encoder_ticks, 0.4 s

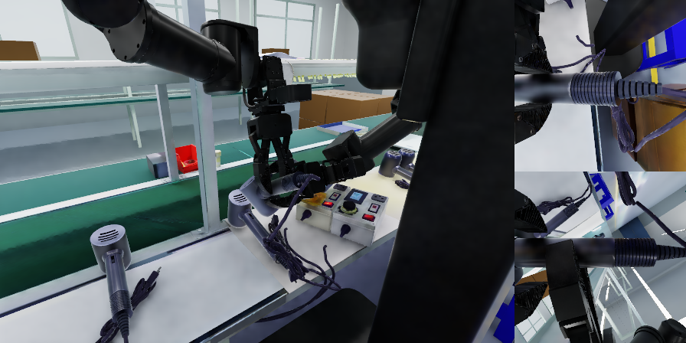R joints -10 -16 73 -70 60 -35 -27, 108 223 186, 4 100 7, 53 -8 84, 58. L joints -14 72 -59 -137 -39 -33 -83, 73 223 204, -30 5 -95, 11 99 2, 33. Camera -324 531 459, 77 -50 -40, -55 -84 0
1934,1865,2884,1255,2733,1651,1745,58,1887,2871,1374,487,1601,1672,1099,33

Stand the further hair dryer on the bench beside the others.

1936,1848,2881,1245,2731,1650,1747,58,1887,2871,1374,487,1601,1672,1099,0
